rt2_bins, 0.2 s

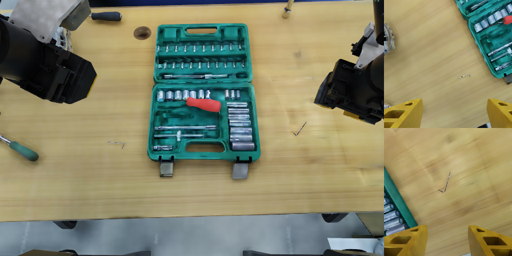R 290 -255 159, 20 -4 -98, -41 -91 -5, 35. L 294 193 266, 40 -9 -91, -44 -89 -11, 57. Camera 67 2 578, 40 1 -92, 0 -100 -1

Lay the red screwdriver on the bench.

0 129 129 115 129 134 118 162 130 122 123 130 129 118 103
